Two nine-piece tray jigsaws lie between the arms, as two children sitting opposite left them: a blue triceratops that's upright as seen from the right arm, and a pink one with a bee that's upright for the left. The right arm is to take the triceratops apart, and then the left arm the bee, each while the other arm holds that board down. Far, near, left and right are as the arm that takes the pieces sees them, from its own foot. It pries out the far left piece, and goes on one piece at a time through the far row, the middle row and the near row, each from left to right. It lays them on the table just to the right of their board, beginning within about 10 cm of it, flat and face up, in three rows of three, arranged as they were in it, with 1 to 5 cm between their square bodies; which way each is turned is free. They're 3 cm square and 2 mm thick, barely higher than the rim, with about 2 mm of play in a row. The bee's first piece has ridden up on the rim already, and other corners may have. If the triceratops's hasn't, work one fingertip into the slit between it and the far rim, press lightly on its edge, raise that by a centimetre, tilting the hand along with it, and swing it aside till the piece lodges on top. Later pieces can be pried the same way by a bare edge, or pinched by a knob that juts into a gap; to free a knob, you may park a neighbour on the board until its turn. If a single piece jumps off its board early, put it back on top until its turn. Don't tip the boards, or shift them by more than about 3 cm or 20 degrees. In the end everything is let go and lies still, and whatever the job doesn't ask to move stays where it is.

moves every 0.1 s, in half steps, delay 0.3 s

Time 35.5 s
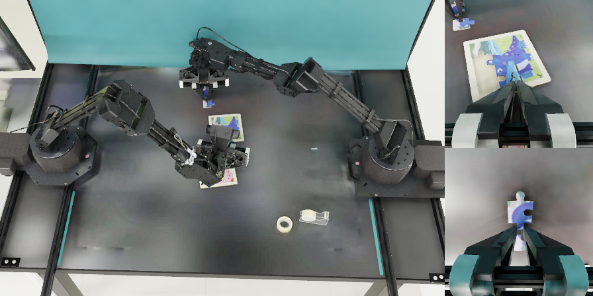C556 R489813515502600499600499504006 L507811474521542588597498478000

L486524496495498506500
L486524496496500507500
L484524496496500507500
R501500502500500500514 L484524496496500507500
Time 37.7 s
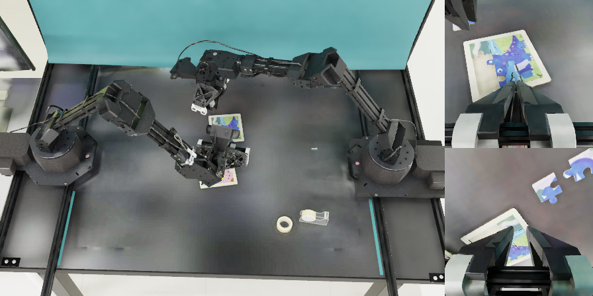C556 R496806494504600499539499592014 L507811474521542588597498478000

R511524472501480502500 L484524496498500507500
R505514480 L484524496496500507500
R502504485 L486524496496500507500
R499496488 L486524496496500507500
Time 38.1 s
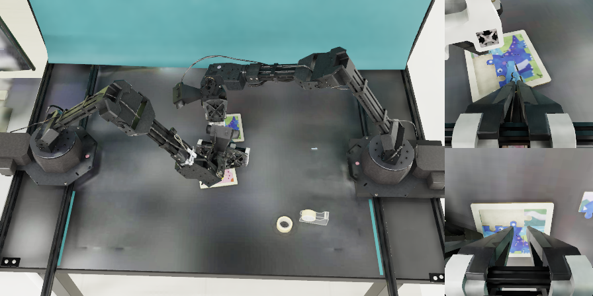C556 R498808486503600500493501600014 L507811474521542588597498478000

R499496490 L486524496495498506500
R497494490 L484524496496498507500
R497496490 L484524496498500507500
R499498490 L484524496498500507500
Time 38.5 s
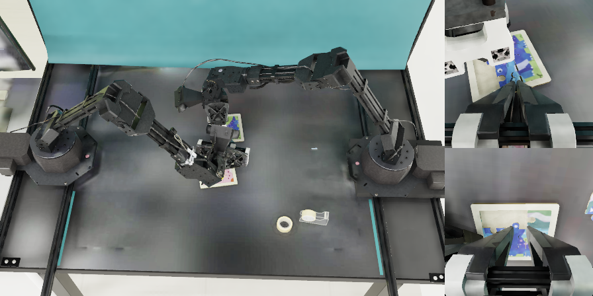C556 R499810485503600500492500600014 L507811474521542588597498478000

R500498494 L484524496496500507500
L484524496496500507500
L486524496495498506500
L486524496495498506500
L484524496496500507500
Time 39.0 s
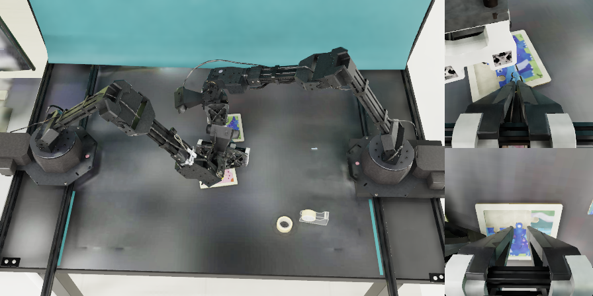C556 R499810484503600500491500600014 L507811474521542588597498478000

L484524496498500507500
R500508500 L484524496496500507500
R500514500498504501500 L486524496496500507500
R502518499 L486524496496500507500
R503520497 L486524496495498506500
R504520499 L484524496496498507500
R504520499 L484524496496500507500
R504518501 L486522496497500505500
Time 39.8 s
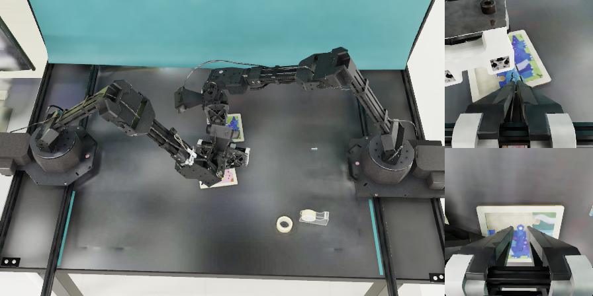C556 R499810483501600499493501600014 L507811474521542588597498478000

R504518501 L484524496496498507500
R504518501 L486524496496500507500
R504518501 L484524496496498507500
R506518500 L484524496496498507500
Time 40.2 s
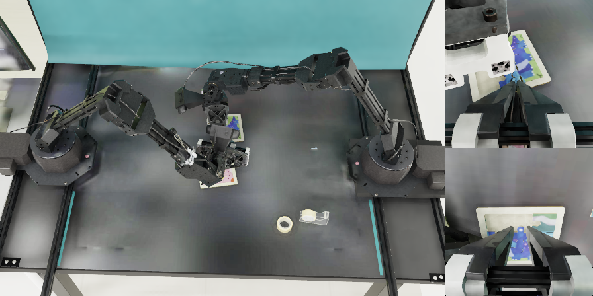C556 R499811483501600500493500600014 L507811474521542588597498478000

R504516501 L484524496498500507500
R504516501 L484524496498500507500
R504512499 L484524496496500507500
R502506499 L486524496496500507500
L486524496496500507500
L486524496495498506500
L484524496496498507500
